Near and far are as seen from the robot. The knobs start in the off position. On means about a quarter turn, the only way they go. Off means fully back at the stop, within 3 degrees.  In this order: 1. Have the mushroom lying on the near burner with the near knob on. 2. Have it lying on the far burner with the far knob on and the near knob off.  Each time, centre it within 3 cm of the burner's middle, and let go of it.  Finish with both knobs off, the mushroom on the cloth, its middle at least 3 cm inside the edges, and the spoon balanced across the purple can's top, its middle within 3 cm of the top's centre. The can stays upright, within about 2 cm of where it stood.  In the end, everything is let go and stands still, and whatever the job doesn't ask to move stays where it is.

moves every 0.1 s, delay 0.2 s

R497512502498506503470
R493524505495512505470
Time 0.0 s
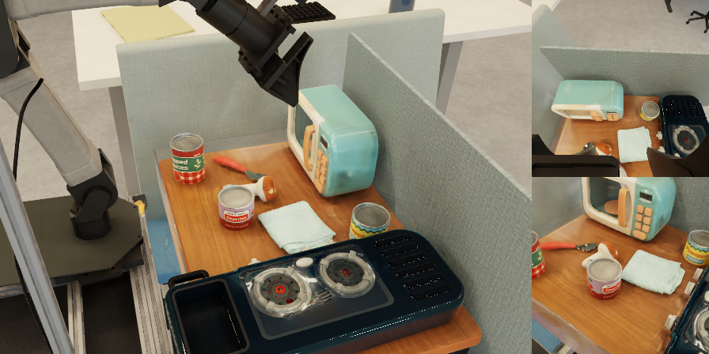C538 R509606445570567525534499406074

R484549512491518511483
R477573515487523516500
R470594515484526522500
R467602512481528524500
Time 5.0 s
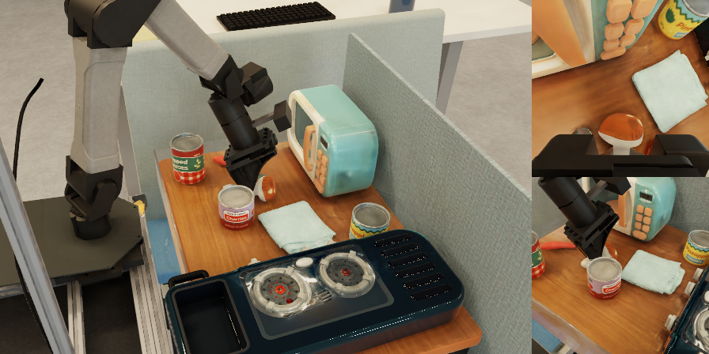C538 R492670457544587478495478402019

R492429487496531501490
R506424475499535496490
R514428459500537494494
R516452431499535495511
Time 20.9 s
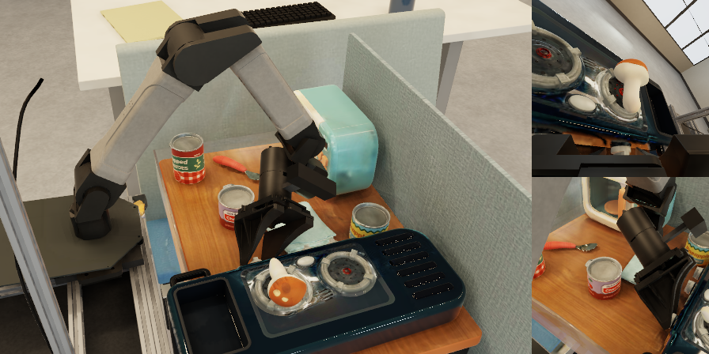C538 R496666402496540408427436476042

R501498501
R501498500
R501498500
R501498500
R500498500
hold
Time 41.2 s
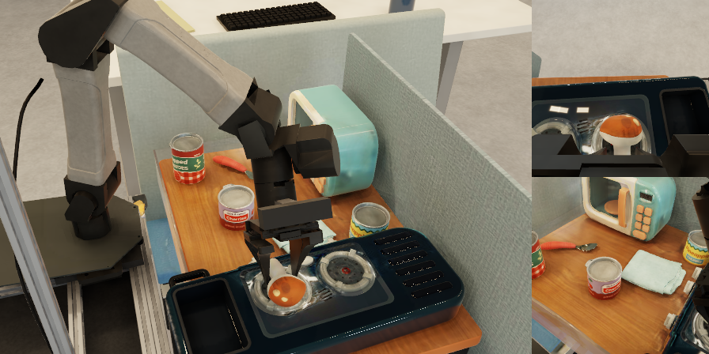C538 R506655388515583446404499473041

R499500500500500500482
R499499500500500500491
R500499500500500500491
R500499500500500500491
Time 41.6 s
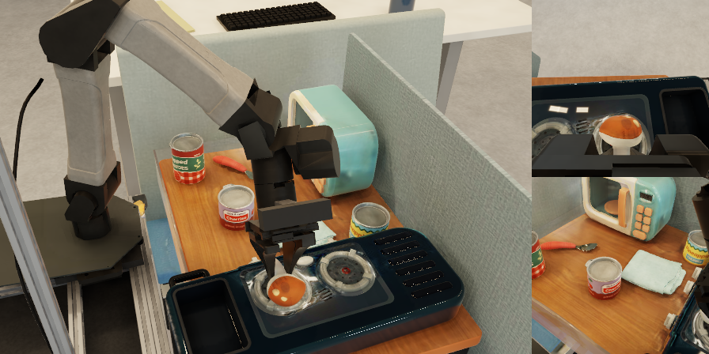C538 R506655388514583446404499473020

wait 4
R495491502500500503490
R491484504501500506490
R512480511501499508490
R536478517500498506490
R563484522499497501490
R571493527499497499490
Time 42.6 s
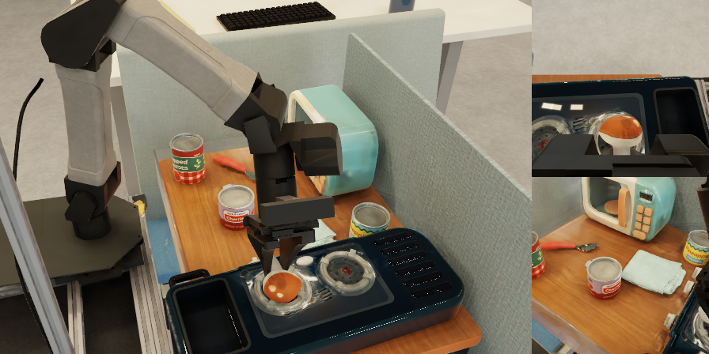C538 R509651389510584447404494472020

R557501521498498497490
R545505514498500495490
R522506506498501495490
R515506502497502495490
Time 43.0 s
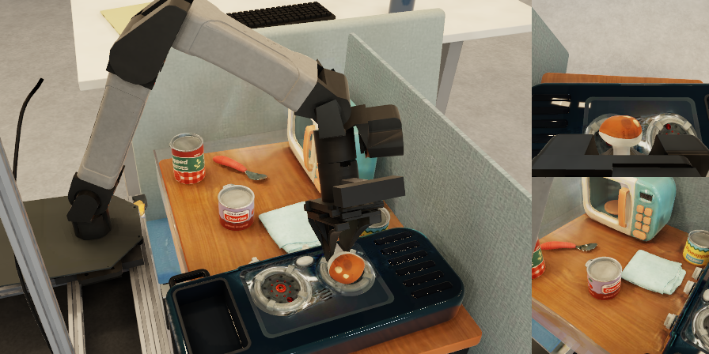C538 R530652396515584448406496466020

R510505501497501495490
R507508501497501497490
R504508502498501498490
R503506502
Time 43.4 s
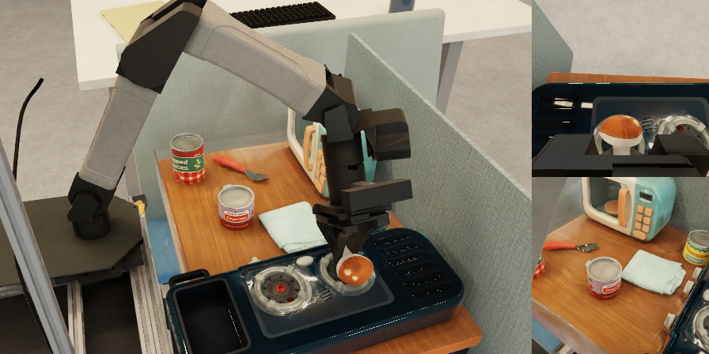C538 R532654396516584448406498467020

R503504501498501499490
R503503501498501499490
R503503502498501499490
R503503502498501499490
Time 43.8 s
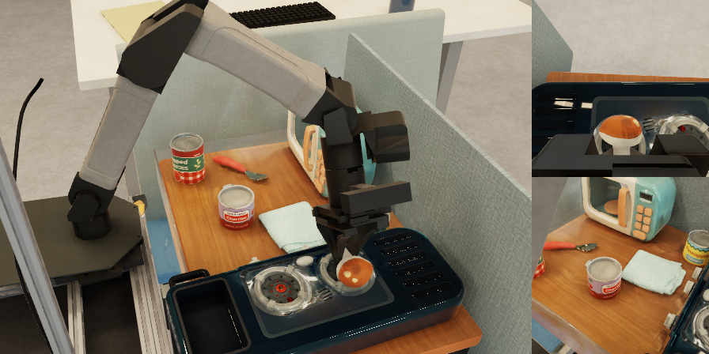C538 R532655396516584448406498467020

R503503501
R503502501
hold
hold
hold
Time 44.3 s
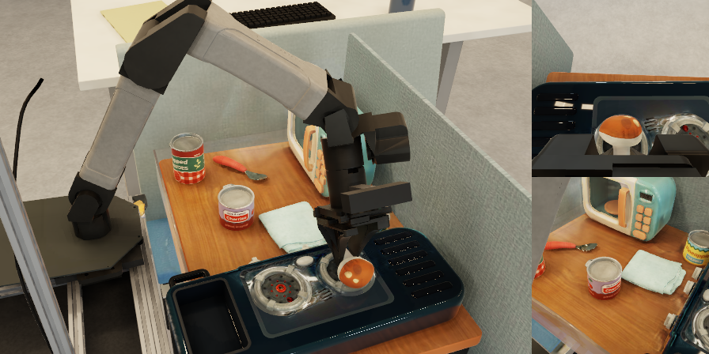C538 R532655397517583447405498467020

hold
hold
R499500500500500500524
R499500500500500500524
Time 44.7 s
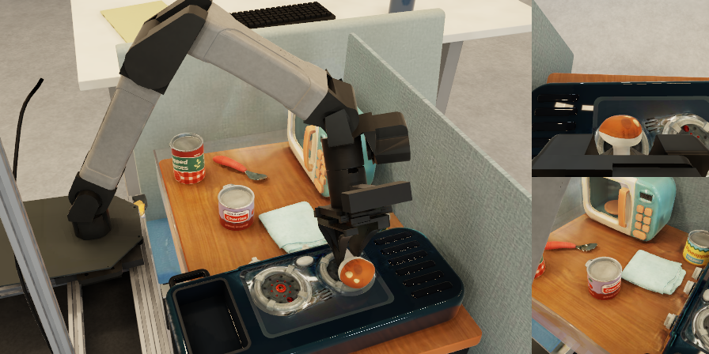C538 R533655397517583446405498468020

R500500500500500500518
R499500500
hold
hold
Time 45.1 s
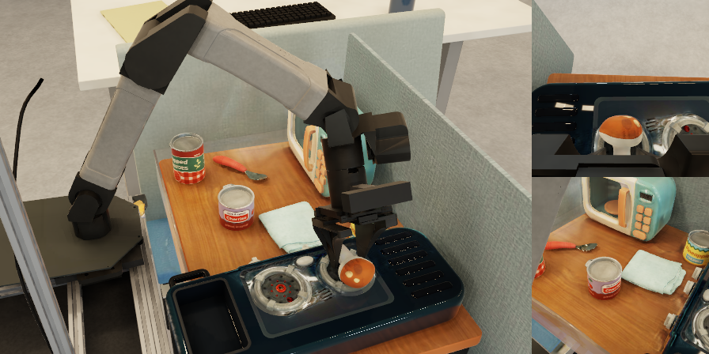C538 R533655397517583446405498468042

hold
R493493510498501501500
R487486519497503501500
R482488538491503503500
R478490550485502504500
R482502551483501504500
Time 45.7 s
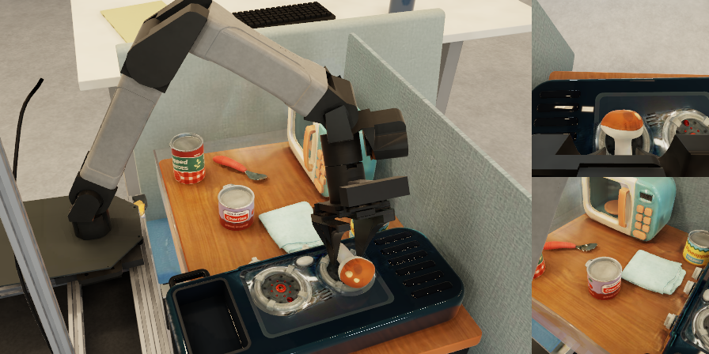C538 R532655402516581443405497469042

R488515544482500503500
R497526520486502501500
R502527503490503499500
R504515492494504498500
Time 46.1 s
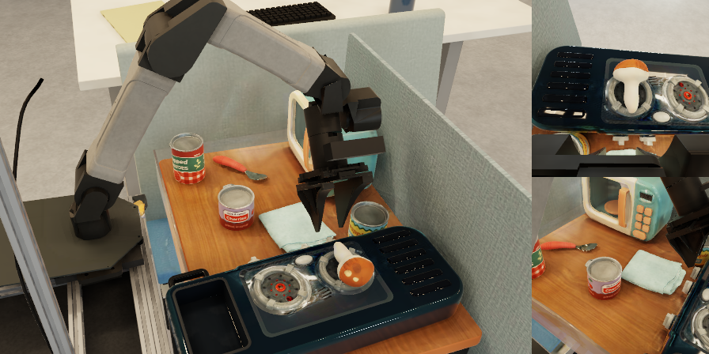C538 R527661421517571432408487464042

R505507491497503497500
R504502493499502498500
R503501494
R502500494
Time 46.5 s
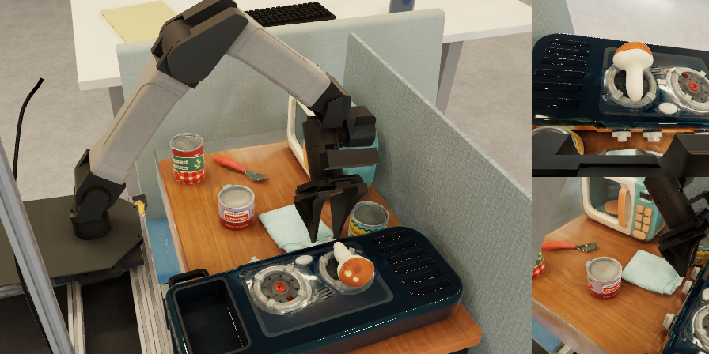C538 R527666420516568428407486466042

R501500494
R501500494
R501500494
R501500494
R501500496
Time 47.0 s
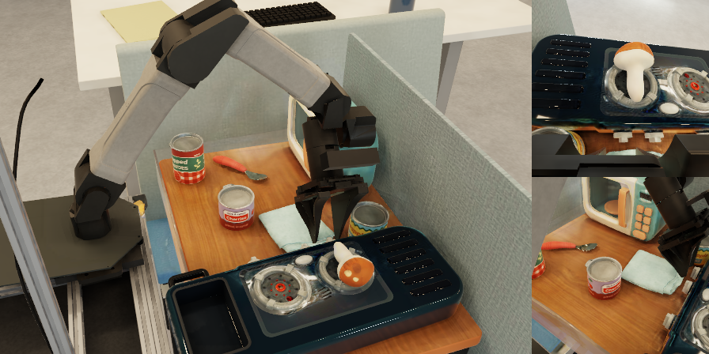C538 R527666420516568428407486467042

hold
hold
hold
hold
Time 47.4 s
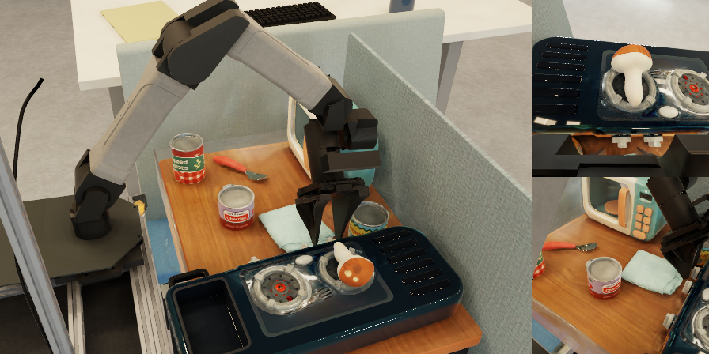C538 R527666418515568428406486468042

hold
R503499497500498499500
R506498493500497499500
R504499491
R501498489
R500497493
R501495497
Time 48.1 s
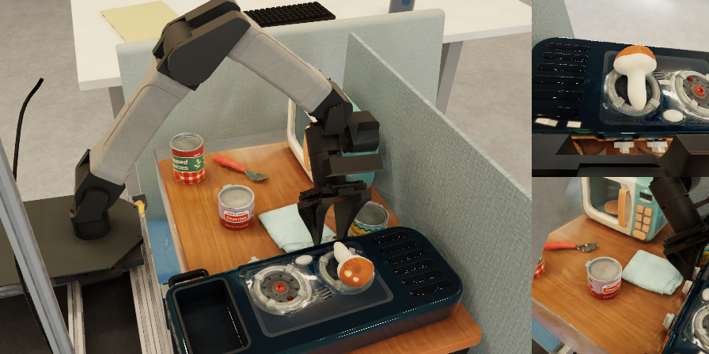C538 R528667416516568428407486467042

R502492499
R502492500
R501492499
R500492499
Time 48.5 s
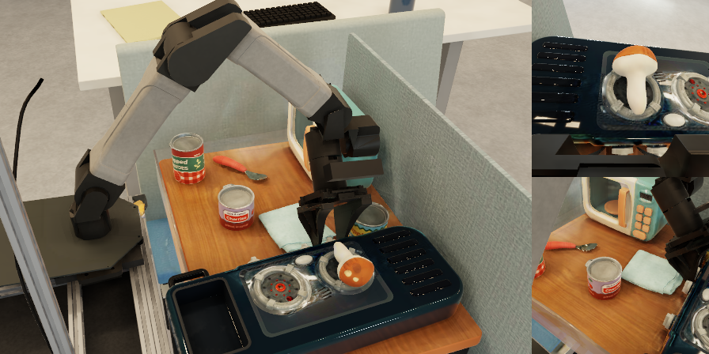C538 R528668416516568428407486466042

R500492499
R501492500
R503491500
R503491500
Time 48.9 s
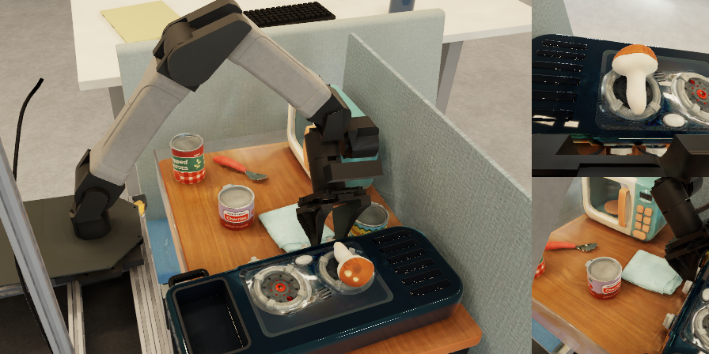C538 R528668415516568428407485466042

R502494500
hold
hold
hold
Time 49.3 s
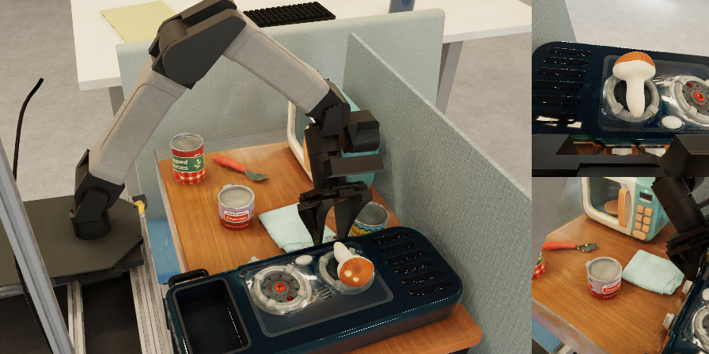C538 R529666415517568428407487465042

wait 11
R499502500500501501480
R500502500500501501480
R500502500500501501492
hold
hold
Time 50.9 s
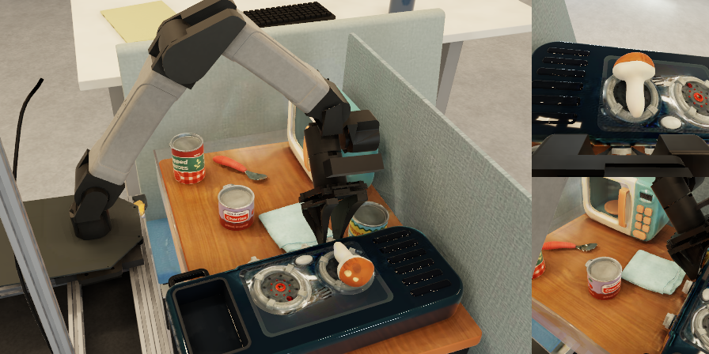C538 R528666415517568428407487465025

hold
R510495502501501487500
R520489504502501475500
R520489504501501468500
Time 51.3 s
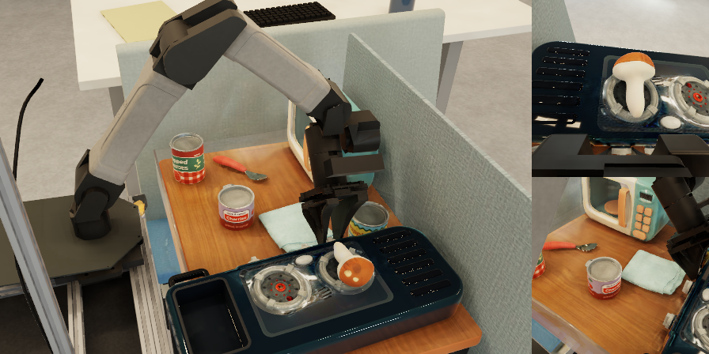C538 R528666415517568428407486466025

R520487504501501465500
R518489504501502465500
R517489504500502465500
R516489504501503465500
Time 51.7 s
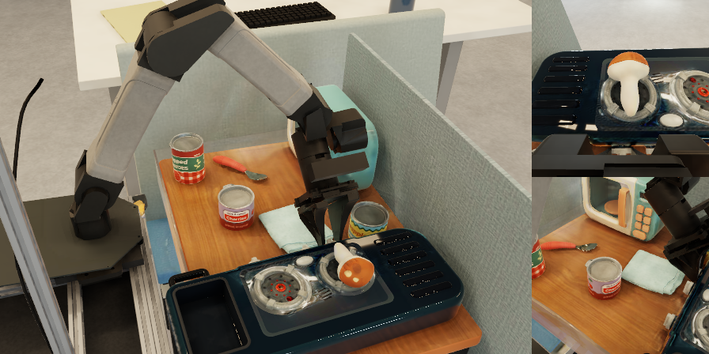C538 R529666415530563428406507467025

R515490504501503465500
R513491505502503467500
R510492506503503468500
R504497505503502475500
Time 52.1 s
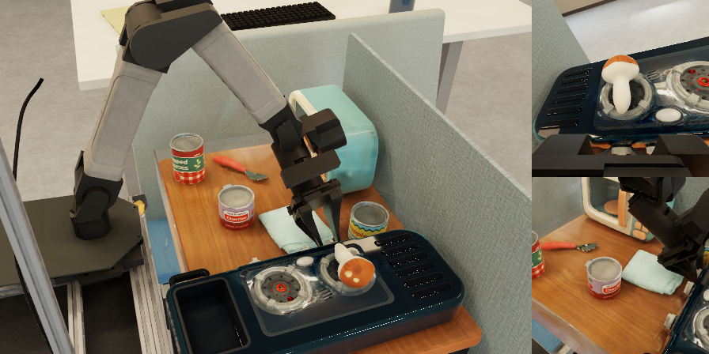C538 R530666414543551426410530468025

R497501504503501481500
R497501504503500488500
R497502505503499493500
R497502505503498497500
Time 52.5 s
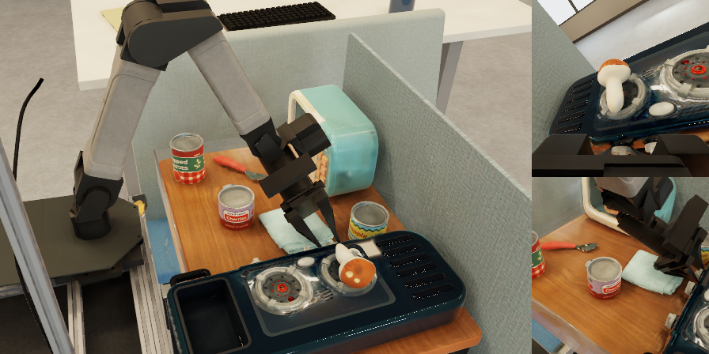C538 R530666414550541424417547471025

R497502505502498498500
R497503505502498498500
R496503505502498498500
R497502504502498499500
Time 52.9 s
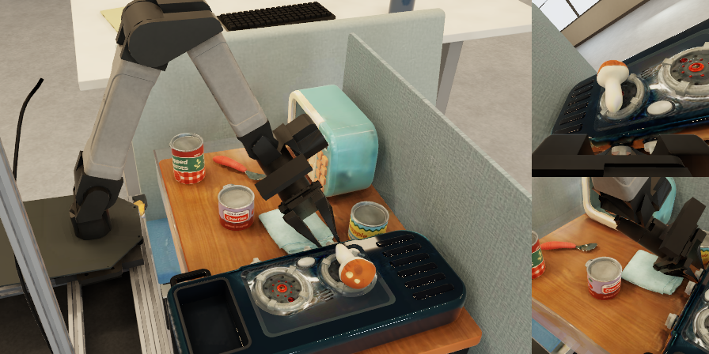C538 R531666414551541424418549471025

R497502504
R496503504501498502500
R496503504501498502500
R496503503501498503500
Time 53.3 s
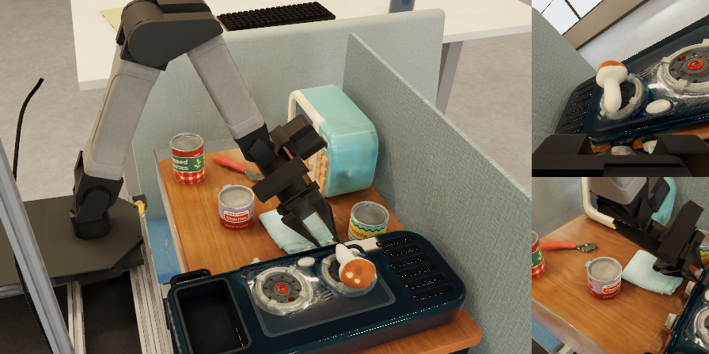C538 R531666414552540424419552472025

R497502503501498503500
R497502502500499503500
R497502502
R498502501
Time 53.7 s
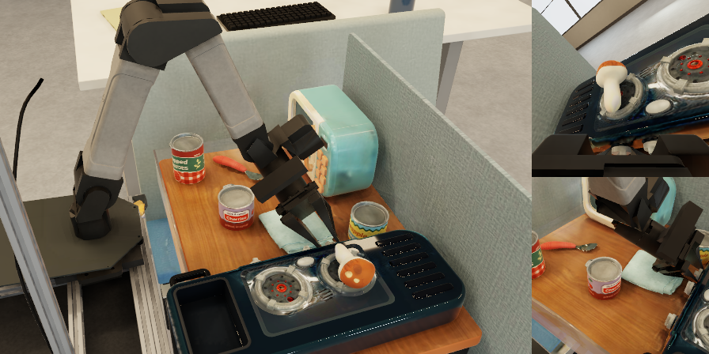C538 R530666414552540425419552472025

R498502501
R499502501
R499502500
R499502500
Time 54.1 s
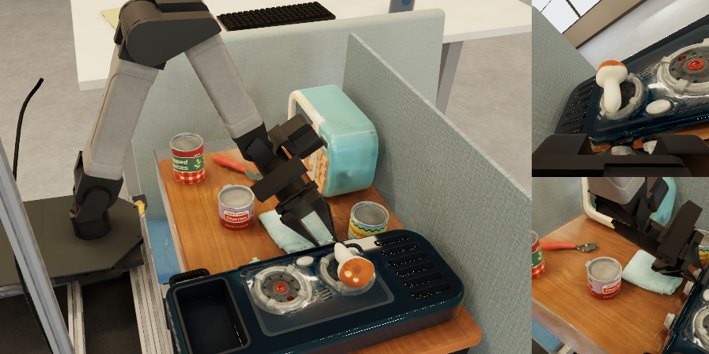C538 R530666415552540425419551471025

hold
R499502500500500501516
R500502500500500501516
R501500499500500500510
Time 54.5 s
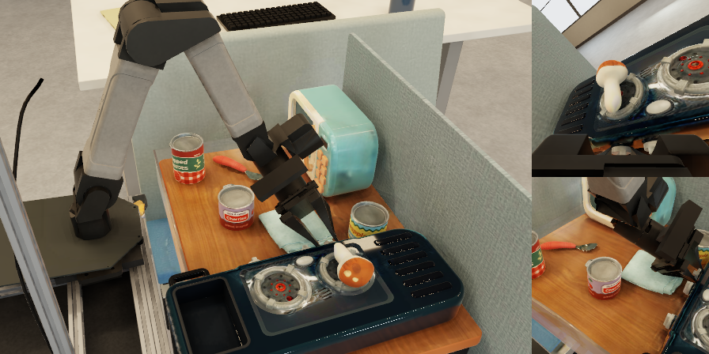C538 R529667415552542426418550471031

R503497497
R504497497
R504497497
R504497498
